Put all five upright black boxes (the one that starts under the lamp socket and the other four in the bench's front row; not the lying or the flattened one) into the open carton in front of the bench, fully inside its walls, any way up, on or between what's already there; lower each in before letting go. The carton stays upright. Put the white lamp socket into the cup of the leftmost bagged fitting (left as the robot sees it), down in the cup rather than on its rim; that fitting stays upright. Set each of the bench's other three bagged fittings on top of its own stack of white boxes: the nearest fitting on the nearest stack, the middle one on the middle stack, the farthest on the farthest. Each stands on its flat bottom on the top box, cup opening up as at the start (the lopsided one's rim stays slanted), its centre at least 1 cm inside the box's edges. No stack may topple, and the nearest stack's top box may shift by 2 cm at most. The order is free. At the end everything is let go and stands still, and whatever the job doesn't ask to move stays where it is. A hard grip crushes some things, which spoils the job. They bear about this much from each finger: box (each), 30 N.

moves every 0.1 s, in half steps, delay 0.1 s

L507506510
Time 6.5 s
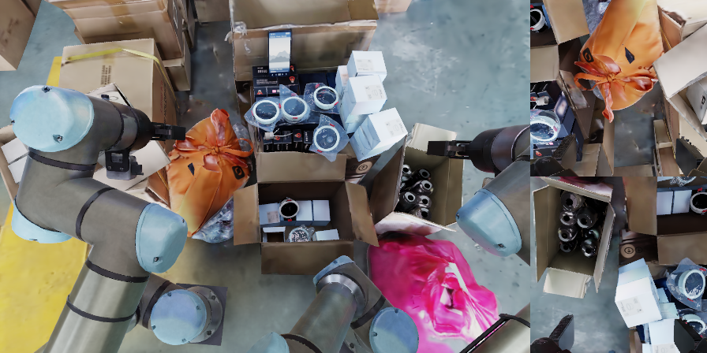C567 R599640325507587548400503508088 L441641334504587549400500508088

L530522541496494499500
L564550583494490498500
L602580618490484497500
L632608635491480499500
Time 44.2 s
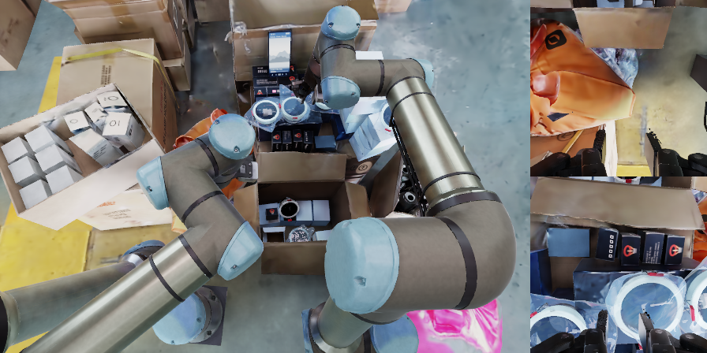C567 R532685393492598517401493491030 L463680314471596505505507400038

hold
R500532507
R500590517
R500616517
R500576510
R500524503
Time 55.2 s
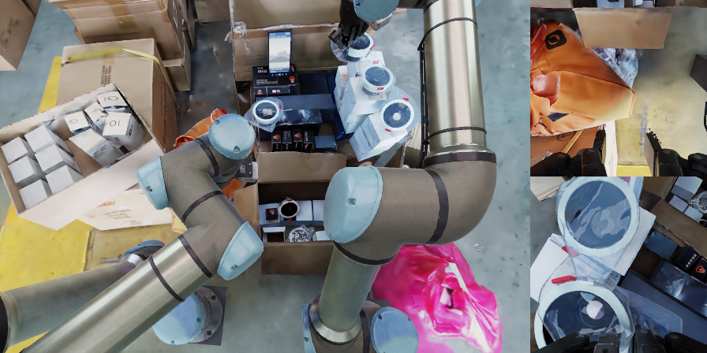C567 R557651409511599507420513442011 L463680314471596505505507400038

R535474503
R516486502
hold
hold
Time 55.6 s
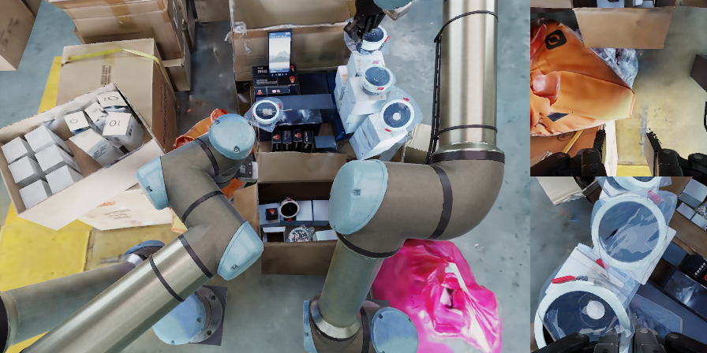C567 R563646410510599508421513440011 L463680314471596505505507400038

hold
R511516505
R539558514
R564598517
R562590510
R533546502
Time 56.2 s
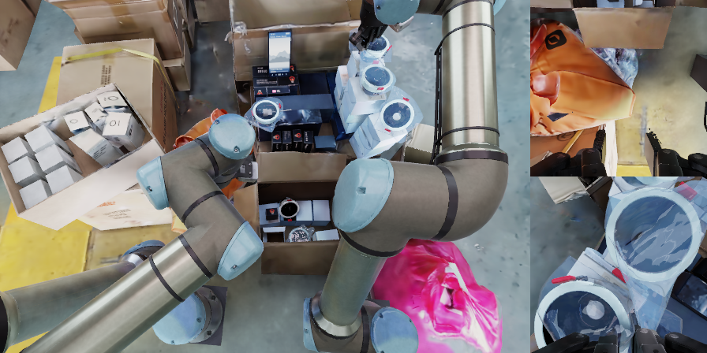C567 R570658412510599507421513440011 L463680314471596505505507400038

R508510499
hold
hold
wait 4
R500498500502500501519
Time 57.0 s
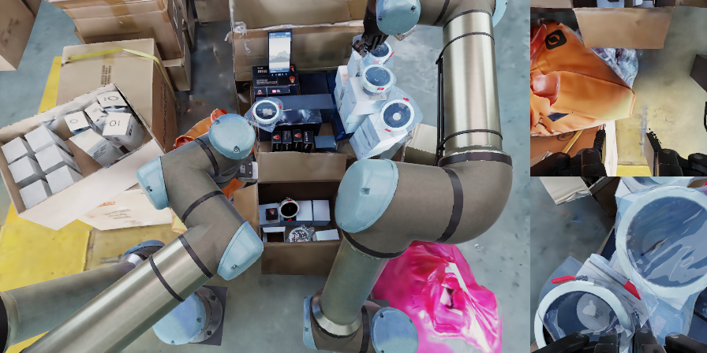C567 R573661412510599508421513440011 L463680314471596505505507400038

R500498500502500501519
R500498500502500501519
R502500501500500500510
R502486501
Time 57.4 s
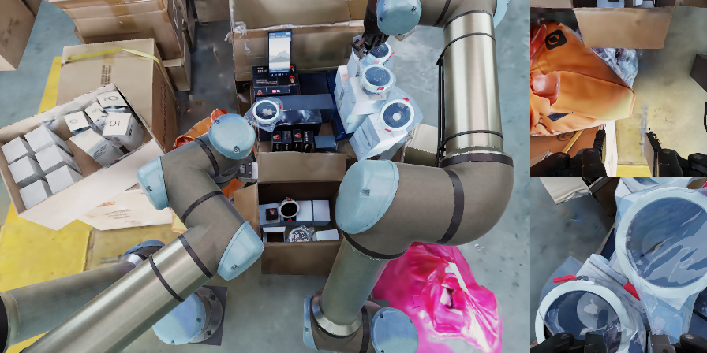C567 R573661412510599508421513440030 L463680314471596505505507400038

R502474501
R492456494
R484448488502502501500
R458434472508512506540
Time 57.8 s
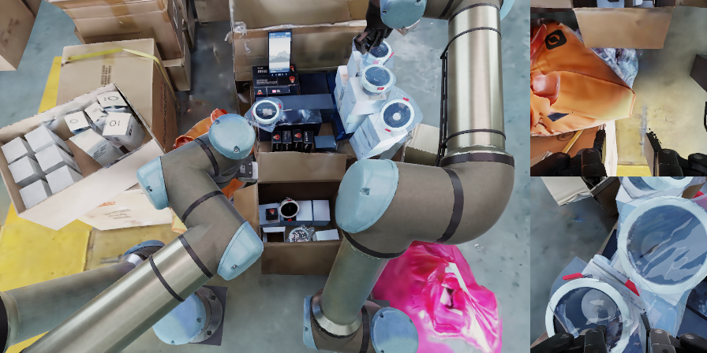C567 R572656411510599508421513440030 L463680314471596505505507400038

R440424459513522509540
R424424445515526513540
R424428445515526513529
R427436445515524513517
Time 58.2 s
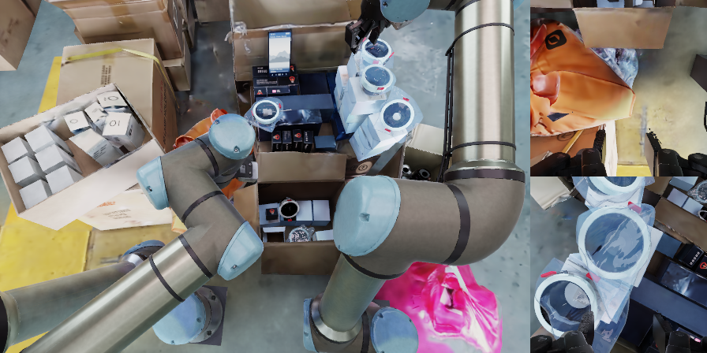C567 R562643404506599514413512451061 L463680314471596505505507400038

R432440451516524512506
R443452459513520509500
R451458465511516508500
R472478480505508506500
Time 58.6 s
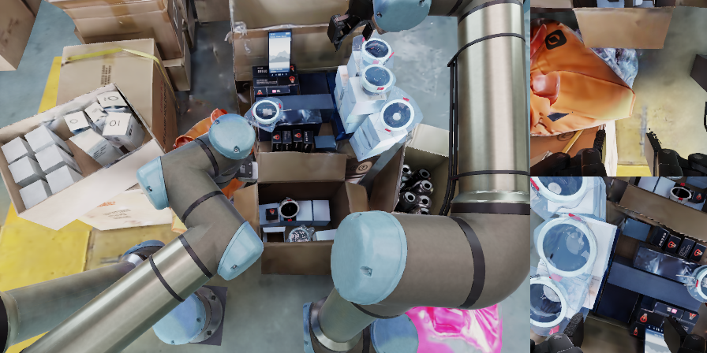C567 R550632395502597523407510465073 L463680314471596505505507400038

R489490492
hold
hold
hold
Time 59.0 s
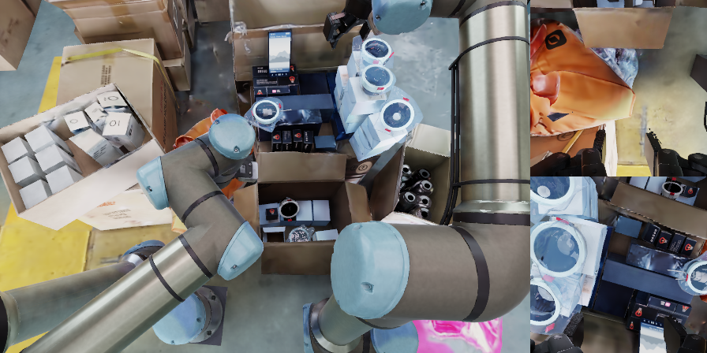C567 R548630393500597524406508468073 L463680314471596505505507400038

hold
R495510504
R485530507500504500500
R469562509503506500500
R453594508504508501500
R439620503508510503500
R430636491508512506500
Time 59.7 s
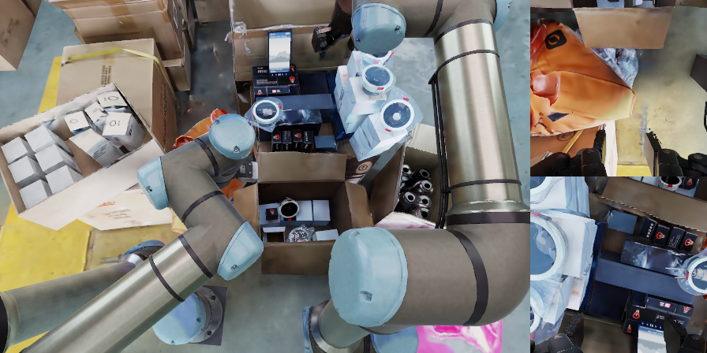C567 R542643395501597526405508471073 L463680314471596505505507400038

R423652477508514506500
R422658458508514506500
R423660439510514507500
R429654424509514509500
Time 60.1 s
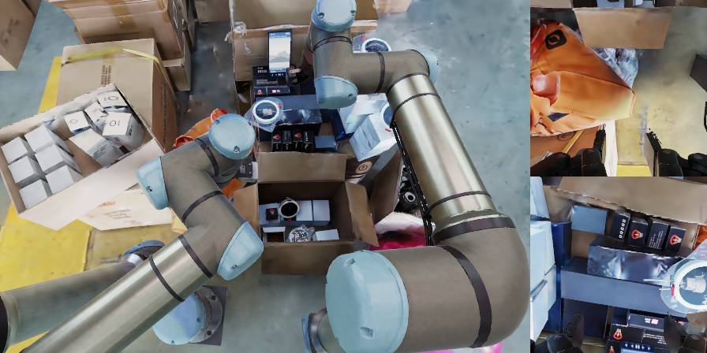C567 R528671390499595531402506480073 L463680314471596505505507400038

R438642416509514509500
R449624414507512507500
R460602419505510506500
R472574433504506505500
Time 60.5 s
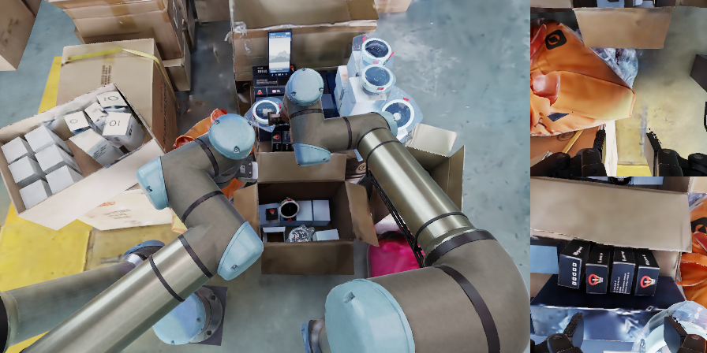C567 R517696376497593536401502488073 L463680314471596505505507400038

R483544456502504504500
R494518478
R497502493
hold
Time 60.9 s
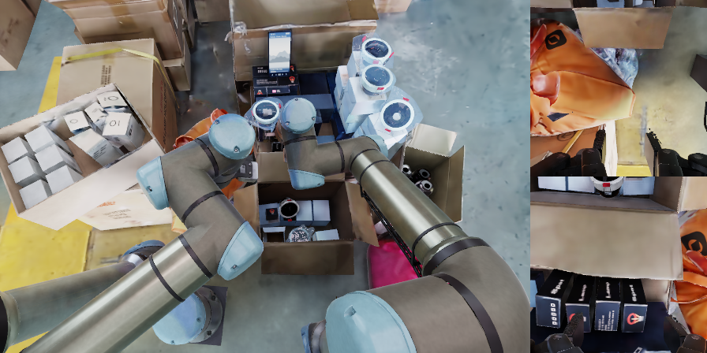C567 R514704369496593537400500491073 L463680314471596505505507400038

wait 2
R498536503500504500500
R494608505500510500500
R495638504500512500500
R497594498500506500500
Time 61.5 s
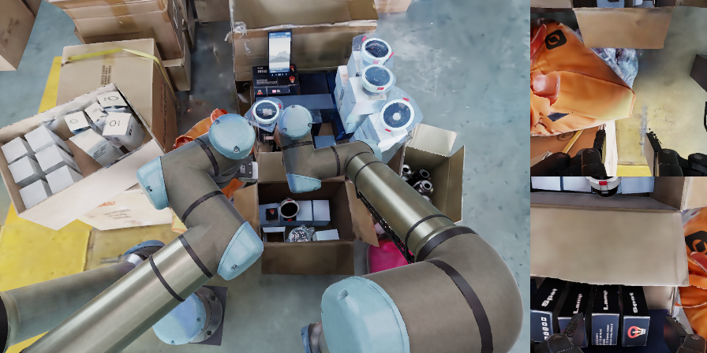C567 R514714369497593538400499494073 L463680314471596505505507400038

R500530497
hold
hold
hold
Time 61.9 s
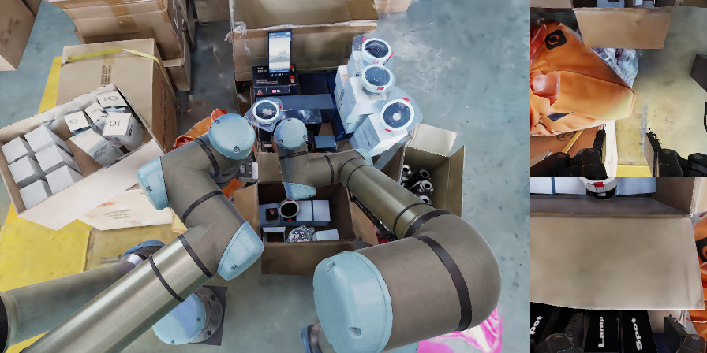C567 R514722369498593538400499496073 L463680314471596505505507400038

R499502504
R500502510
R499500514
R501498516
R495498511
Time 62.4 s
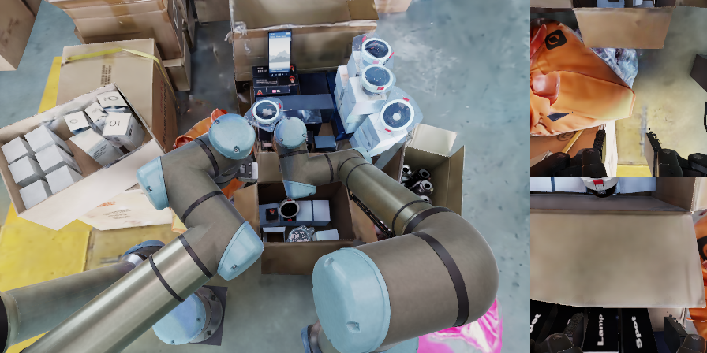C567 R513722370498593538400500496073 L463680314471596505505507400038

R488500506
R483500500
R483500500
R489502512
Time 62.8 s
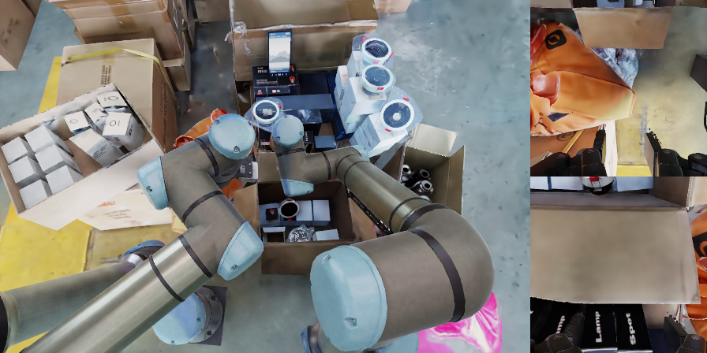C567 R511722371498593538400499496073 L463680314471596505505507400038

R494506525
R499506532
R501506533
R501506533
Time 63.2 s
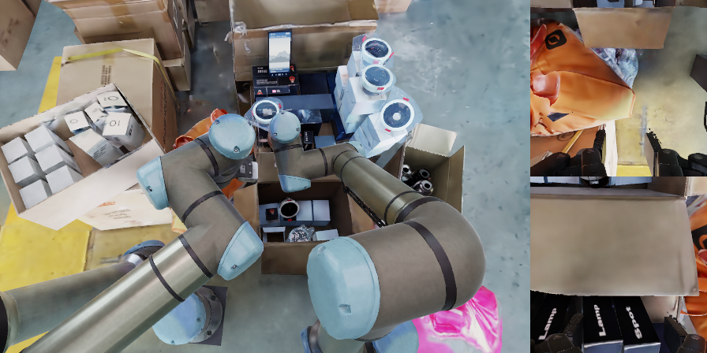C567 R510723375498593538400500496073 L463680314471596505505507400038

R499508532
R505504521500500500494
R510500510500500500494
R515498503500500500487
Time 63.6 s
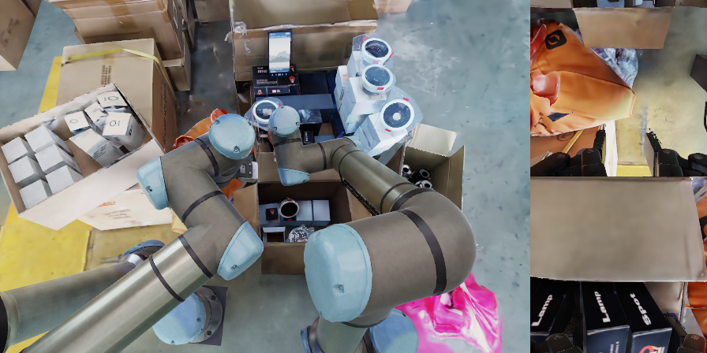C567 R510724379498593538400500496070 L463680314471596505505507400038

R514498501500500500493
R514496501500500500487
R516496502500500500494
R512496501500500500494
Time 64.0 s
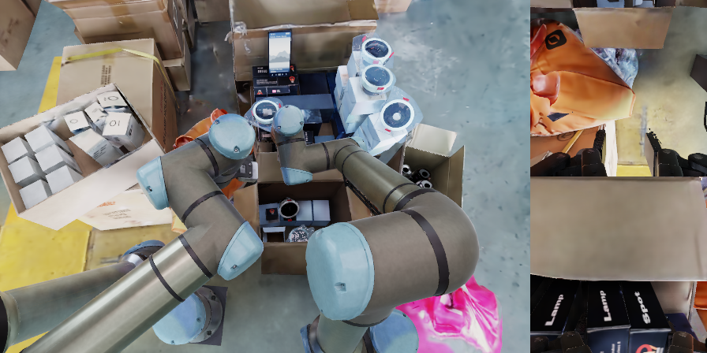C567 R513724380498593537400500496057 L463680314471596505505507400038

R507496500
R501490498503500500500
R501484498507500500500
R501476496513500499500
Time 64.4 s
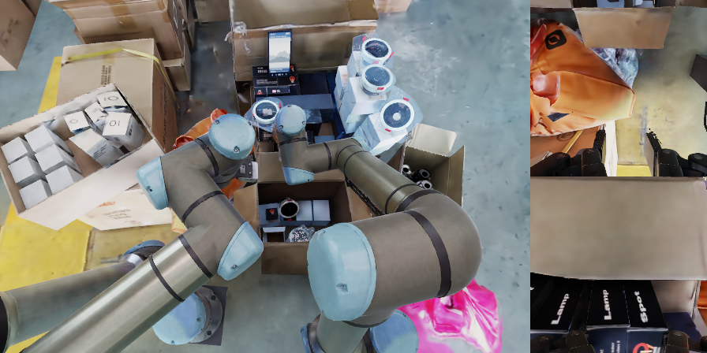C567 R514723380498593538400500496054 L463680314471596505505507400038

R499470494517500500500
R500462493520500500500
R501456491522502501500
R502448484519500501500
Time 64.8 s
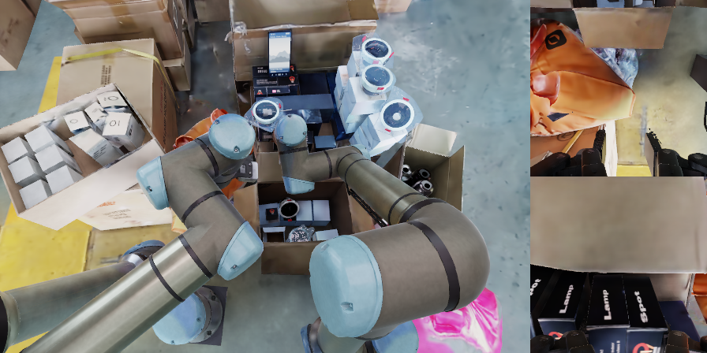C567 R514718378498588547400500496054 L463680314471596505505507400038

R501444481514500501500
R502434467502500501500
R501430454493500500500
R511432441483500500500
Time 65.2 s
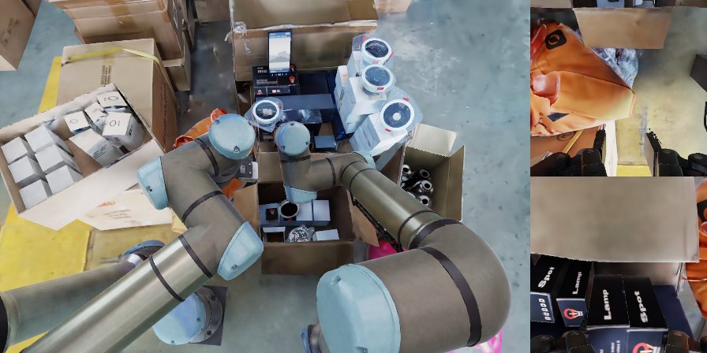C567 R514708374498585552400500496054 L463680314471596505505507400038

R517438443481500499500
R526450450481500499500
R529456457483500500500
R519474477490500500500
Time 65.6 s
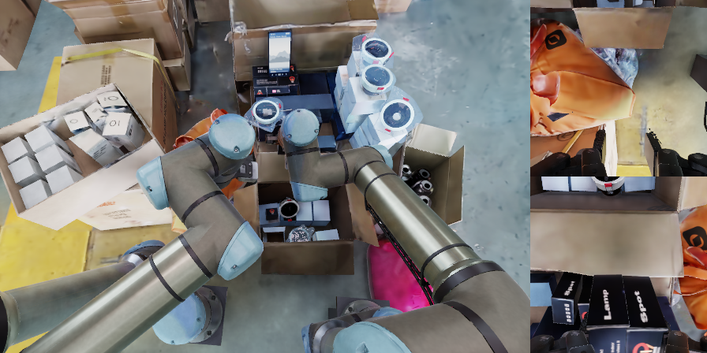C567 R517699363498591542400500496054 L463680314471596505505507400038

R509486491
R500496503
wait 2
R507510497
R523542482
R544586460
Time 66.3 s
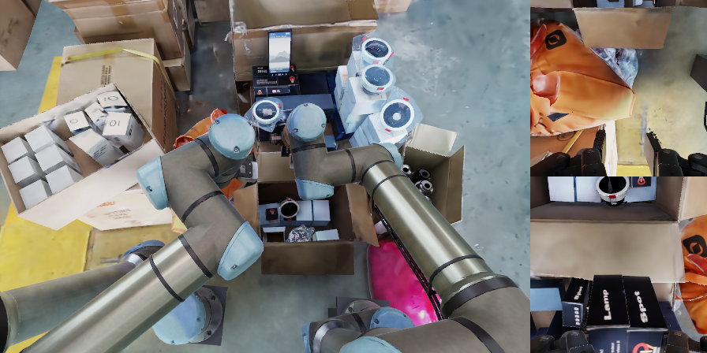C567 R520697361498592539400500496054 L463680314471596505505507400038

R561620436
R569632414497498500500
R568628399
R559610394
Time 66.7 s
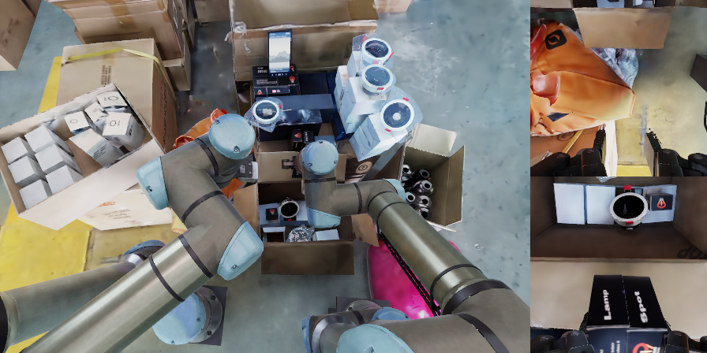C567 R531718349498592538400500495054 L463680314471596505505507400038

R544584408
R527550438
R511522471
R503504492
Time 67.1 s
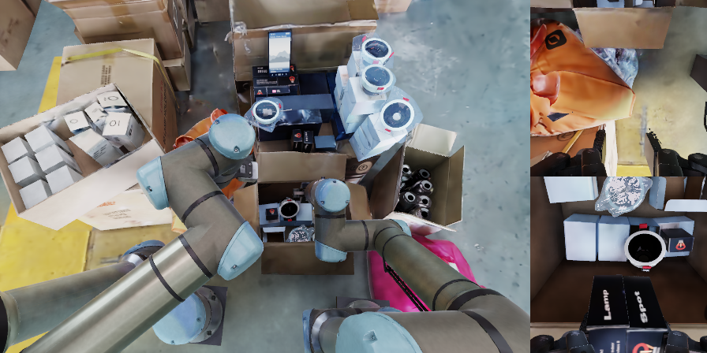C567 R538733334498593538400500495054 L463680314471596505505507400038

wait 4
R500506503
R506524512
R511550525
R520578534
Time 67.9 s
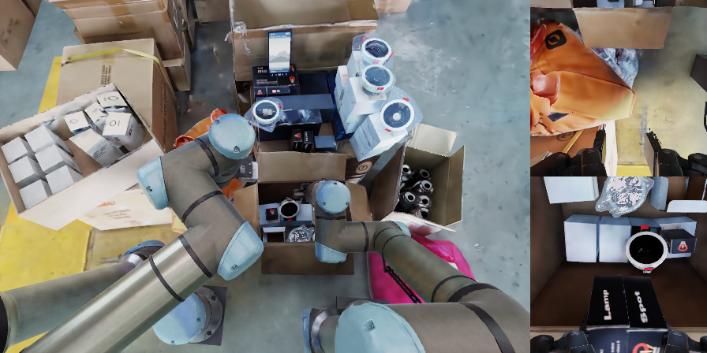C567 R539735335498593538400500495054 L463680314471596505505507400038

R525600538
R530614534
R531624525
R532628513
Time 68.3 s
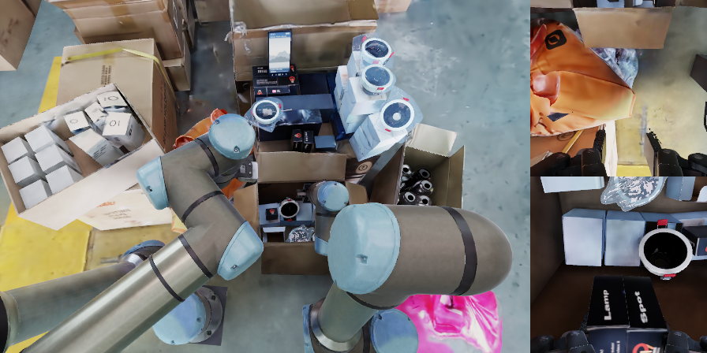C567 R543753341498593538400500495054 L463680314471596505505507400038

R532624501
R527614490
R522596484
R516574484
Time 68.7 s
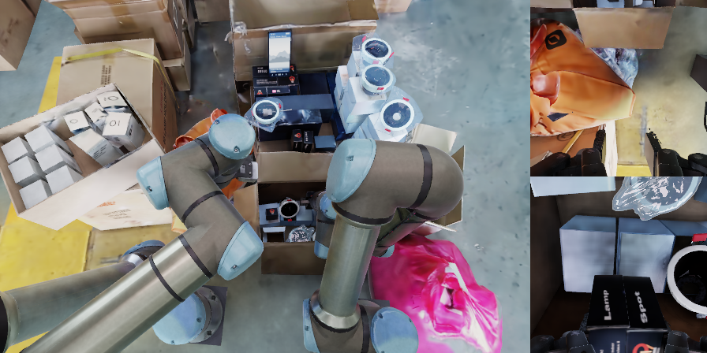C567 R549775341498593538400500495054 L463680314471596505505507400038

R511546488
R505520494
R501506498
hold
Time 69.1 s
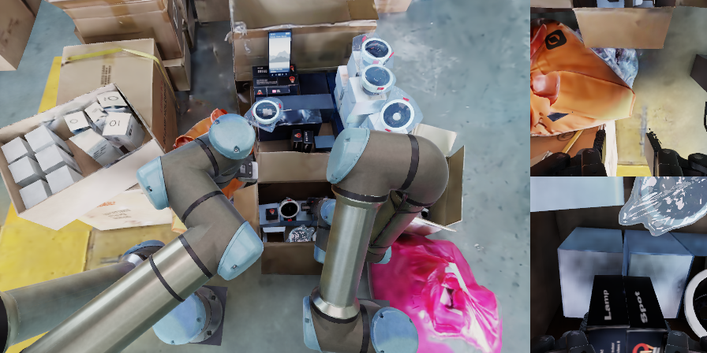C567 R550782339498593538400500495054 L463680314471596505505507400038

hold
hold
R500500500500500500511
R500500500500500500511
R500500500500500500510
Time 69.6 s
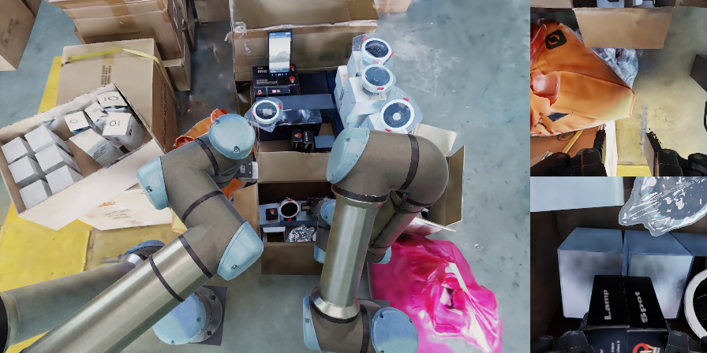C567 R550782339498593538400500495060 L463680314471596505505507400038

hold
R500488500
R500476500
R500456500
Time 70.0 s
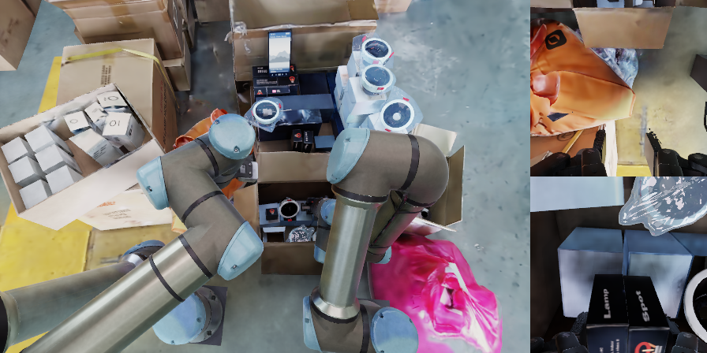C567 R550782339498593538400500495065 L463680314471596505505507400038

R500444500
R500416497
R500394493
R501378491
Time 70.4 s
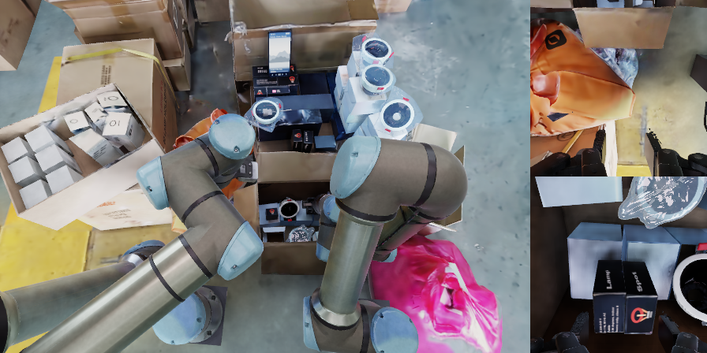C567 R550770339498593537400500495065 L463680314471596505505507400038

R501380491
R495382504
R489382515
R482388539
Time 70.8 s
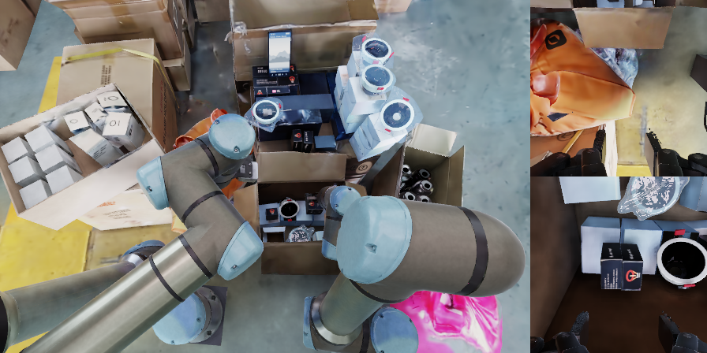C567 R550749338498593537400500495065 L463680314471596505505507400038

R478394551498502499500
R471406568
R466410574
R463418582498502499500
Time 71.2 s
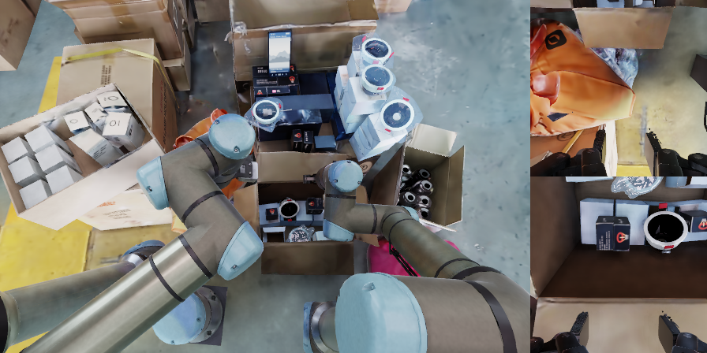C567 R546730348498593536400500496065 L463680314471596505505507400038

R464422585
R462428586497504500519
R462432586497504500519
R463436582497504500518
